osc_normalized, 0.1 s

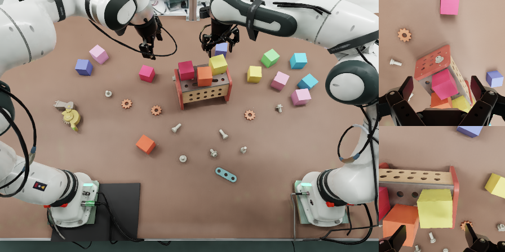R 526 -100 252, -23 -7 -97, 28 -96 1, 88. L 508 157 306, 2 -16 -99, 96 -27 6, 88. Camera -87 27 1040, 35 0 -94, 0 -100 0

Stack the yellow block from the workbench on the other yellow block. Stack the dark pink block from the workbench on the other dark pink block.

[0.000, 0.000, 0.000, 0.000, 0.000, 0.000, -1.00, -0.006, -0.077, -0.036, -0.014, 0.011, 0.085, -1.00]
